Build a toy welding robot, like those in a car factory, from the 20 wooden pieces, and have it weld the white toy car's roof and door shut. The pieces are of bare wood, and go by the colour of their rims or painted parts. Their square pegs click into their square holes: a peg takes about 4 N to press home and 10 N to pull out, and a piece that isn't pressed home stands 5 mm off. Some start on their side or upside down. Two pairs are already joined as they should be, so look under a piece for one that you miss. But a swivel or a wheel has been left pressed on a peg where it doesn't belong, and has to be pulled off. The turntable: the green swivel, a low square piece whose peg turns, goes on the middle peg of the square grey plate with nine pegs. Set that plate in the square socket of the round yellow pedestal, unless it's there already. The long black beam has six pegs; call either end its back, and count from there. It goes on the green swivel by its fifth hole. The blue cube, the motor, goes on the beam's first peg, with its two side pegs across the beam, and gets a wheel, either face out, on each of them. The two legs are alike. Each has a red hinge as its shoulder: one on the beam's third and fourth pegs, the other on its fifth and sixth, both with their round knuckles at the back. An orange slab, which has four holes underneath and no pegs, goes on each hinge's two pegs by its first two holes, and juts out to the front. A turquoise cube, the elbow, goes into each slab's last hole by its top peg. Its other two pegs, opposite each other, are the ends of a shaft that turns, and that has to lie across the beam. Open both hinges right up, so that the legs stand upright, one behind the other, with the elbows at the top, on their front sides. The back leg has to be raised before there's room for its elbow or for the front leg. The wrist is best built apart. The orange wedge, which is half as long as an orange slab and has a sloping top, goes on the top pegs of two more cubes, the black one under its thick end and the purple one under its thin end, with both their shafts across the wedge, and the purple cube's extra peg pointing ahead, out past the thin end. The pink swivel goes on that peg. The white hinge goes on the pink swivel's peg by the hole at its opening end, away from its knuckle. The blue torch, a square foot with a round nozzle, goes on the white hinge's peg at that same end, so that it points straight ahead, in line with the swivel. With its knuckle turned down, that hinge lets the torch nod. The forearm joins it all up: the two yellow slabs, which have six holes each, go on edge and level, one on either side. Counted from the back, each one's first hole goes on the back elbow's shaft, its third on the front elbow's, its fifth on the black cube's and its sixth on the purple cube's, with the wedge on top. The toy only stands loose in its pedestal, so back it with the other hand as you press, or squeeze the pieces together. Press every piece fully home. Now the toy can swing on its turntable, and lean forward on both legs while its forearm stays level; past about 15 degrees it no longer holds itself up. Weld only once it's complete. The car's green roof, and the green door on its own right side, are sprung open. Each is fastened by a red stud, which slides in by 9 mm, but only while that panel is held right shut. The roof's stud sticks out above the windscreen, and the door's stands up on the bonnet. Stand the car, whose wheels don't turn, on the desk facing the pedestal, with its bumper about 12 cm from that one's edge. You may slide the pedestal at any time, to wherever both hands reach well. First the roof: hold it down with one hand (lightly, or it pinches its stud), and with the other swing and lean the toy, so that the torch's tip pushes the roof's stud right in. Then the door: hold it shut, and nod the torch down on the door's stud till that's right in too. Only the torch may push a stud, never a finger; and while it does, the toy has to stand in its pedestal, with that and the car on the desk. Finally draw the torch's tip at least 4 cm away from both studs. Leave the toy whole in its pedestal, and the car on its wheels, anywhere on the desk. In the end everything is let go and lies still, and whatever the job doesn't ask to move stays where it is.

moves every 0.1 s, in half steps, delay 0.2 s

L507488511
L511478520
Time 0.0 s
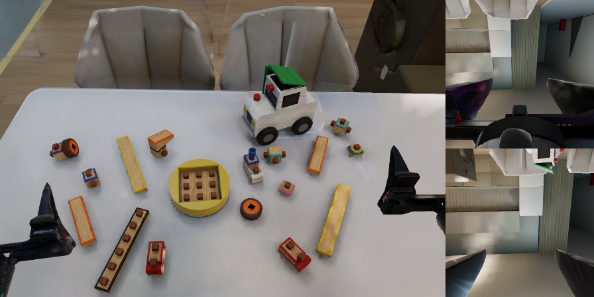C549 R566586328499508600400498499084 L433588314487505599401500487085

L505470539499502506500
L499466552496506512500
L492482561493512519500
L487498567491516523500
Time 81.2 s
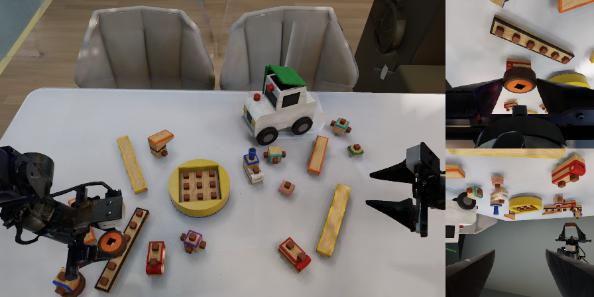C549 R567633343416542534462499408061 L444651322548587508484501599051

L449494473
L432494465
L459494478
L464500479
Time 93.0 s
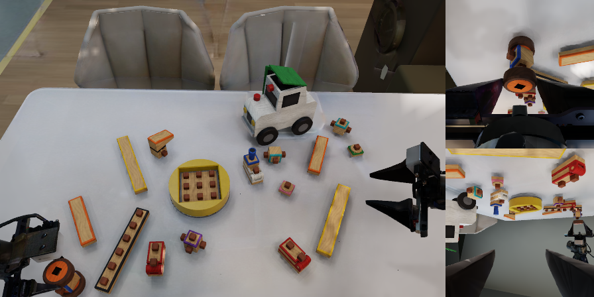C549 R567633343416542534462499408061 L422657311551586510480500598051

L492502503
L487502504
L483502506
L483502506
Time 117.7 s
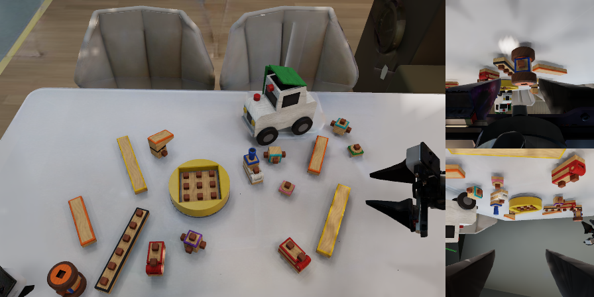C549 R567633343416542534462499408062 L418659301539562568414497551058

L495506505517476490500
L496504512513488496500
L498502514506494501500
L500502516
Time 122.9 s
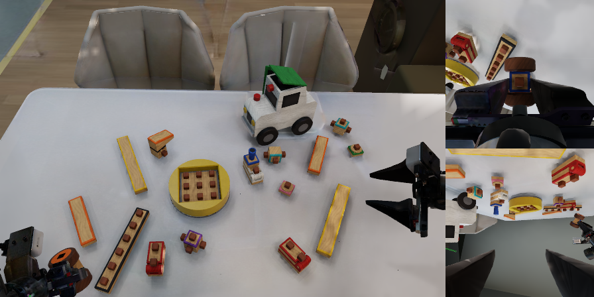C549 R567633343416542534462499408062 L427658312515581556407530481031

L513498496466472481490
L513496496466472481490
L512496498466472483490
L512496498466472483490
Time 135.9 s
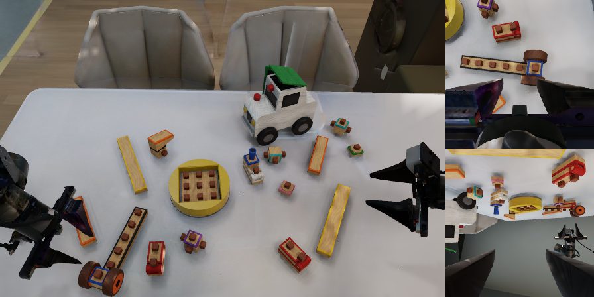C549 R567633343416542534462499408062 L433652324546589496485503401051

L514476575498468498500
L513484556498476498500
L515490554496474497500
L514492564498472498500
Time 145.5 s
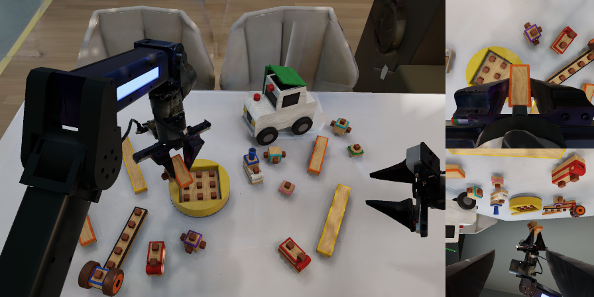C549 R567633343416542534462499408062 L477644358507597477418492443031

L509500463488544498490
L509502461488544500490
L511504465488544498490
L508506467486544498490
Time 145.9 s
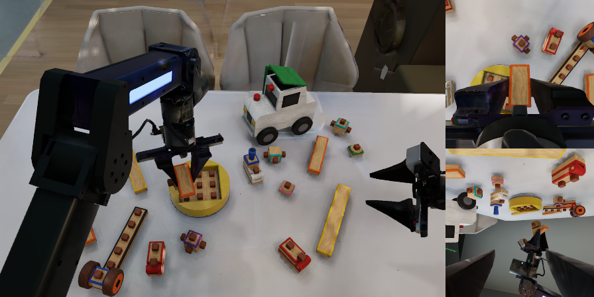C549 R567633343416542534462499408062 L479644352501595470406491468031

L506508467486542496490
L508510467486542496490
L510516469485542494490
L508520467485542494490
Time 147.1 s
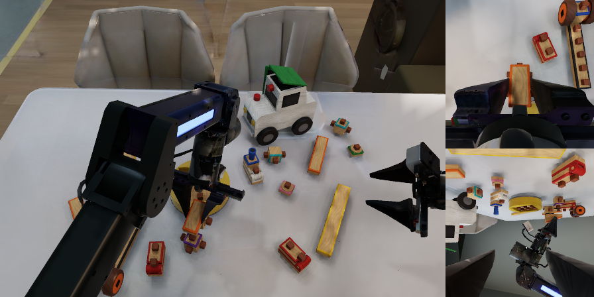C549 R567633343416542534462499408062 L483656337481586453407500537031

L502508502
L502508502
L502510502
L502512502
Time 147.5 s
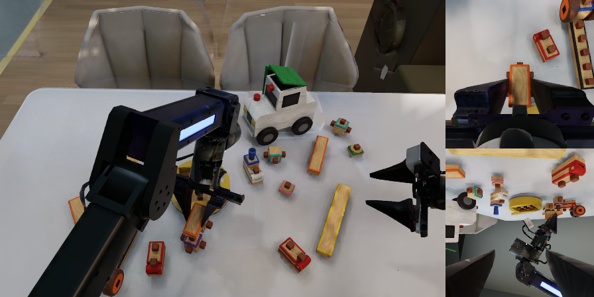C549 R567633343416542534462499408062 L483659337481586453407500538031

L502512502
L502506502
hold
L502496502
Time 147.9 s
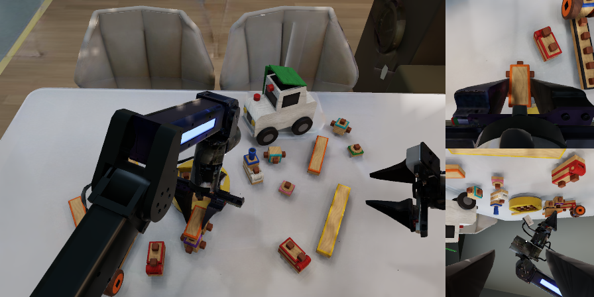C549 R567633343416542534462499408062 L483661337481586453407500538031

L502496502
hold
hold
hold
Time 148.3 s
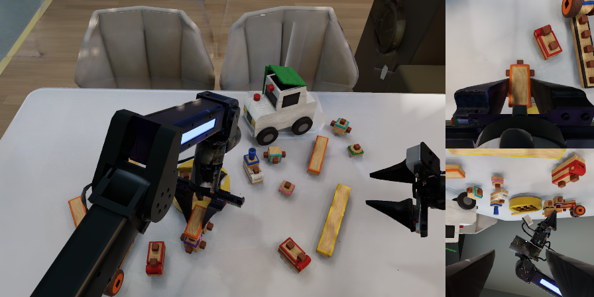C549 R567633343416542534462499408062 L484661338481586453408500538031

hold
hold
hold
L498500498500500502490
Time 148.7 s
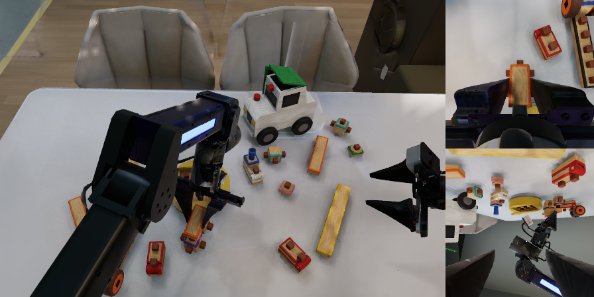C549 R567633343416542534462499408062 L484661338481586453408501538031

L499498496497502504490
L499500496
L499500496
hold
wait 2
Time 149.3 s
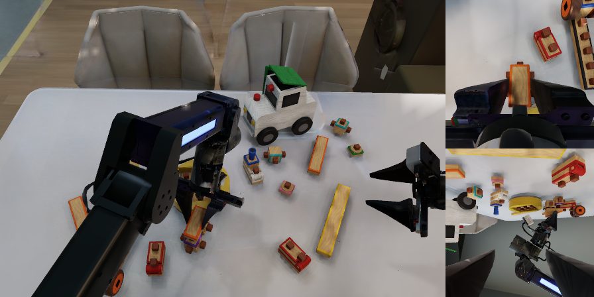C549 R567633343416542534462499408062 L483661337480585452408501538031

L500498500
L500496500
L498498498
L497500496
L499502496
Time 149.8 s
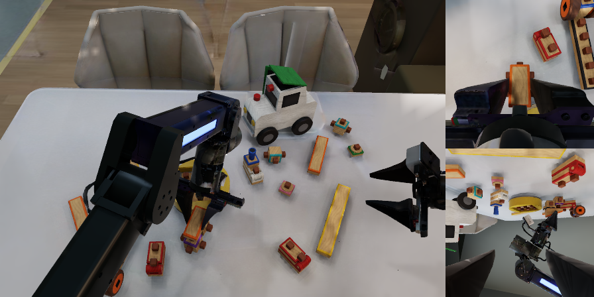C549 R567633343416542534462499408062 L483661337480585452408500539031

L498500498
L498502498
L500502498
L500504500
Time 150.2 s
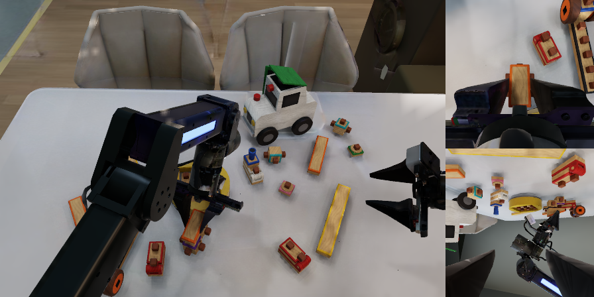C549 R567633343416542534462499408062 L482661335479585451408500539031

L500504500
L500504498
L500502498
L500504502
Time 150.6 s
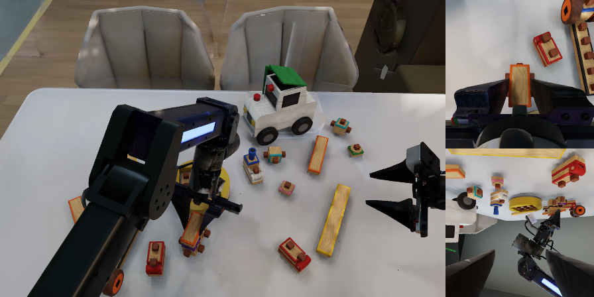C549 R567633343416542534462499408062 L482662334479585451408500539031

L502508502
L502506502
L500504502
hold
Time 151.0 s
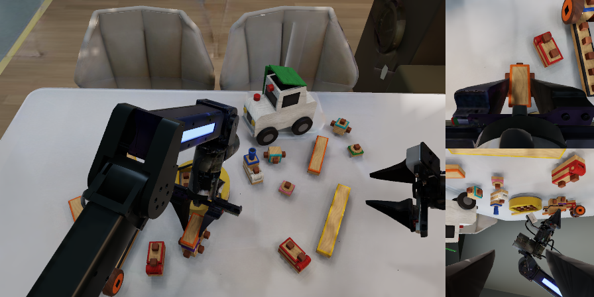C549 R567633343416542534462499408062 L482663334479585452408500539031

hold
hold
hold
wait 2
L501508504502500498490
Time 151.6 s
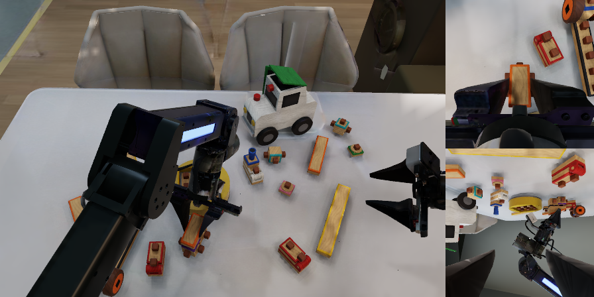C549 R567633343416542534462499408062 L482663334480585452408500539031

L503514506
L503518508504500497490
L504522513506500497490
L508526515509500495490
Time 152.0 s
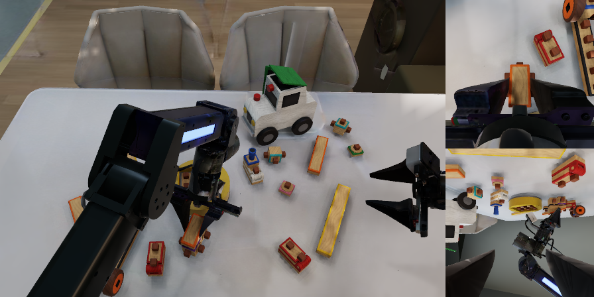C549 R567633343416542534462499408062 L482664334480585452408500539031

L508528517509500495490
L508522517509500495490
L508522517509500495490
L508522517509500495490
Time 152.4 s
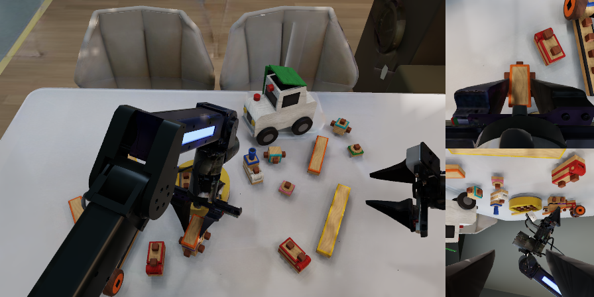C549 R567633343416542534462499408062 L482665334480586453408500539031

L508522517509500495490
L503508506504500499490
L500492498498500500490
L500482498
L500472498
L500474498
L498478498
L497486494
L497486494
L497486494
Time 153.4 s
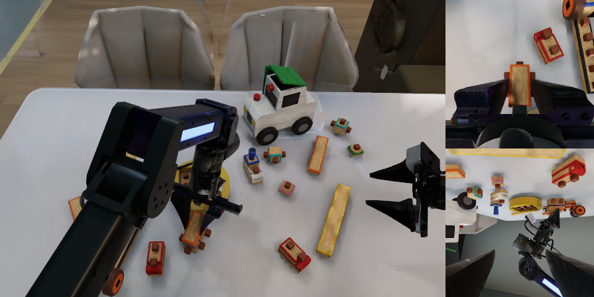C549 R567633343416542534462499408062 L482664335480586454408500539031

L497486494
L499490496
L500494498
hold
hold
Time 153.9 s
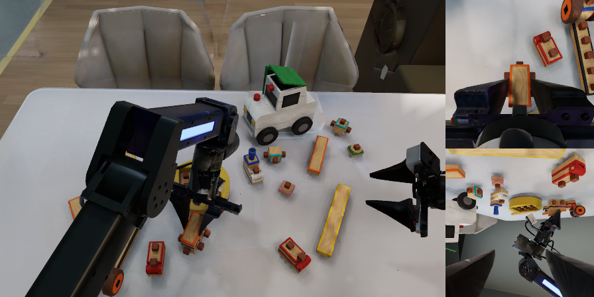C549 R567633343416542534462499408062 L482662334480586452408500539031

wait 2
R498508502498504498500 L500504500
R497516504494506497500 L500512500
R499520510487516494500 L500516500
R501522510479524491500 L502522500
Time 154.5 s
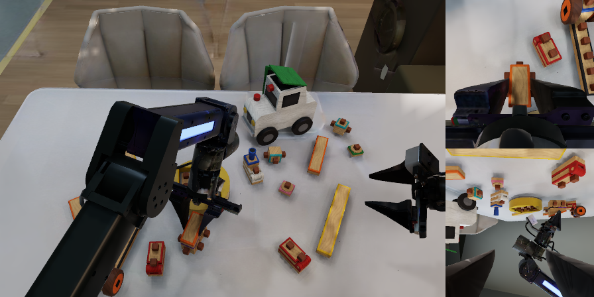C549 R566634343417543535461498408062 L482662334480585452408500539031

R502524514475532489500 L500518500500500500521
R504526517475534489500 L500512500500498500521
R506526519475536491500 L500508500500498500518
R506524517475536491500 L500508498
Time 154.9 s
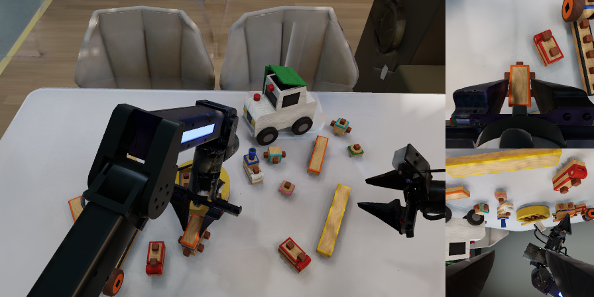C549 R565638344424552540448489415062 L482664334480585452408500539041

R506524517475536489500 L501508496
R506524519475536489500 L501508496
R506522519475538489500 L503494504
R506522517475538489500 L506478513
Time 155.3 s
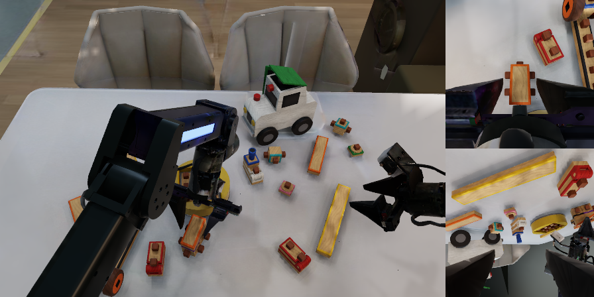C549 R565643345437563544431480430062 L482664334480586452408500539051

R506520517477534489500 L506450519502498498500
R506518517479532491500 L502432518504498499500
R506512513485526492500 L502438516
R506510515489524492500 L492434515506496497500
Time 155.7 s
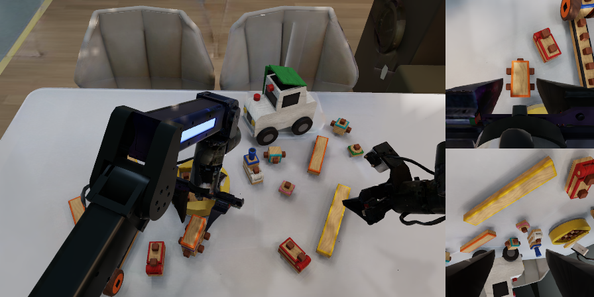C549 R565648347450575544417474450062 L483659337481586453408501539051

R506510517489524492500 L481430508506494497500
R504512517487524492500 L479426509511494493500
R506512515485526492500 L469434504511496493500
R504514513485526492500 L460442497511496495500
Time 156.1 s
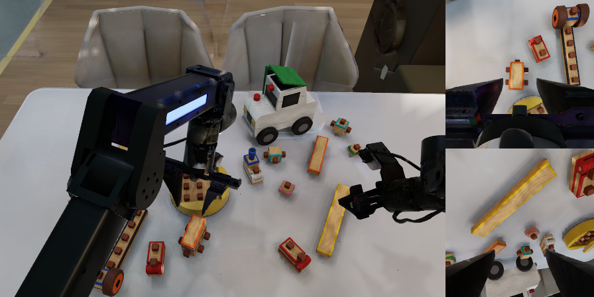C549 R565650348459581542410473465062 L481646339484588456407501536051

R505514511485524492500 L458446496511496495500
R504514513485524492500 L448456493513496496500
R504516513483526492500 L439466486512498498500
R504516513485526492500 L437472486514498498500
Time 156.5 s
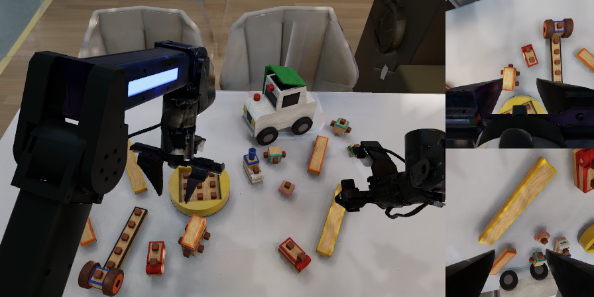C549 R565653349469587538405474480062 L474635338489591460405502532051

R505516511485526492495 L435482487514498498500
R505514511485526490495 L431492485514498500500
R503514510485524490500 L432498483514498500500
R505514511483526492500 L431504485516498500500
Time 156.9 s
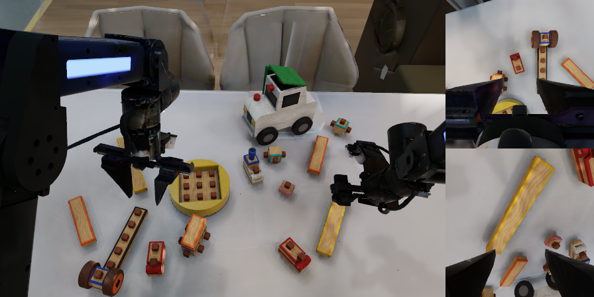C549 R565656351477592531403477497059 L461630333492593466404502529051

R505516509483526492500 L431510485516498500500
R505516509485526492500 L431514485514498502500
R503516506485524490500 L431514487514498504500
R505516507483526490500 L431516487516498504500
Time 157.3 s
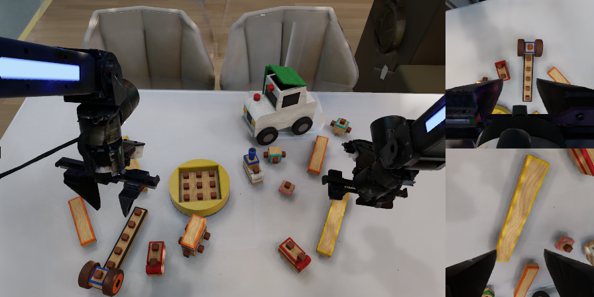C549 R564658352485596524402481511058 L450631329493595471404501526051

R505516507483526490500 L431516487516498504500
R506516503483526490500 L429512488514498504500
R506516503485524490500 L435506491514500504500
R508514503487520492500 L443502492511500506500
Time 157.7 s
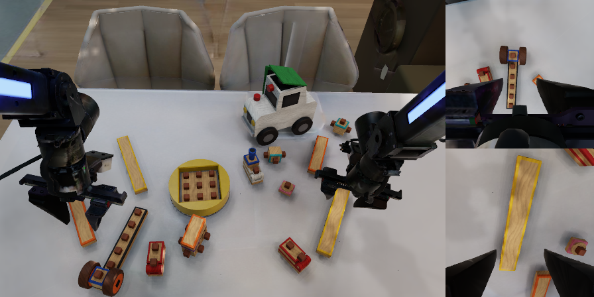C549 R564661352491599514404488527058 L437634324492597477403498523051

R508510503491516493500 L458502496510500503500
R508512503491516493500 L466498497506502503500
R506514503491516491500 L472494498
R506514501491514491500 L474492499
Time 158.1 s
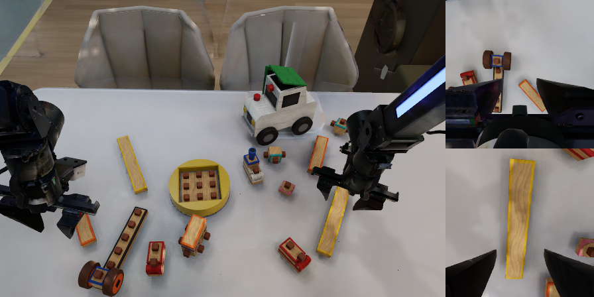C549 R564664352495600506408494538058 L426636321491598482402495520051

R506510501495510493500 L482494500
R508512503499506496500 L492496503
R507516505 L497496504
R507518507 L497496504
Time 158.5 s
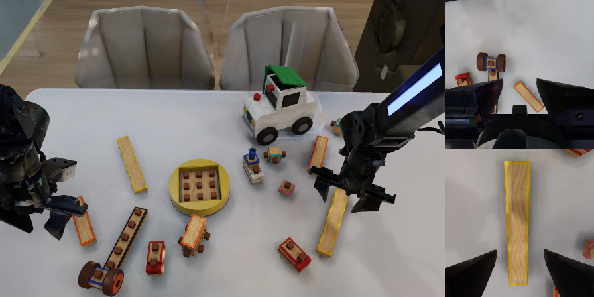C549 R564666352498600500411498545057 L421635320491598482402495521051

R507516509503502494500 L497496504
R507516509505502495500 L497496504
R507512509505502495500
R507508507
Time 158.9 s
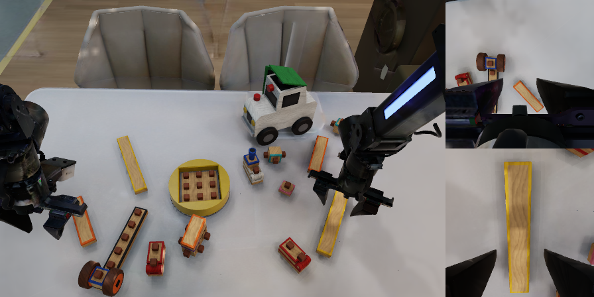C549 R564669352498600499411499546057 L421635320491598483402495521051

R507504505
R507504505
R508504503
R508504503
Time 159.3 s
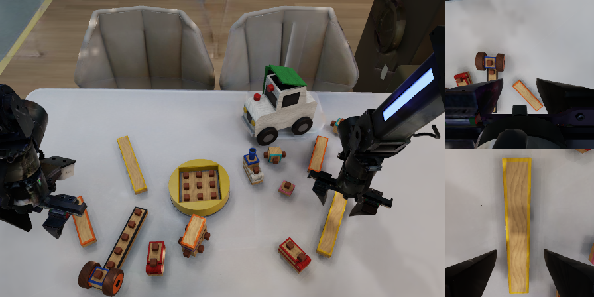C549 R564670352498600500411499546057 L421635320490598483403494521051

R504502503
hold
hold
hold
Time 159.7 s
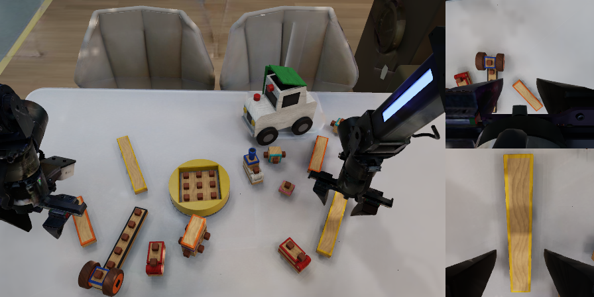C549 R565670353500600501411500547057 L421635321490598483403494521051

hold
R502508500
R502516500
R502518500
R501514504
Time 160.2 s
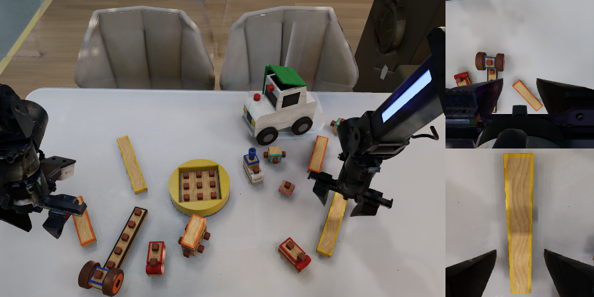C549 R565671352500600500412500547057 L421635321490598483403494521051

R501512506
R501514506
R501512504
R501506504500498502460
